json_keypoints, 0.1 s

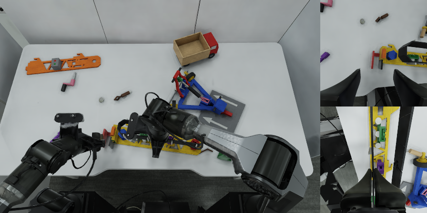R 202 11 131, 1 -2 -100, 99 -13 1, 3. L 197 227 158, 45 -13 -88, -5 -99 12, 59. Camera 2 -3 847, 40 2 -92, 1 -100 -2
{"right": {"points": [200.9, 14.1, 251.2, 191.0, 12.9, 131.1, 213.4, 9.9, 131.4]}, "left": {"points": [142.8, 243.5, 264.0, 194.5, 188.3, 162.8, 198.5, 266.7, 152.9]}}

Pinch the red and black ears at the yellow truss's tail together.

{"right": {"points": [200.9, 14.2, 251.1, 192.3, 12.7, 131.0, 212.1, 10.1, 131.3]}, "left": {"points": [145.8, 231.7, 236.7, 186.8, 180.6, 128.8, 194.4, 258.4, 123.3]}}
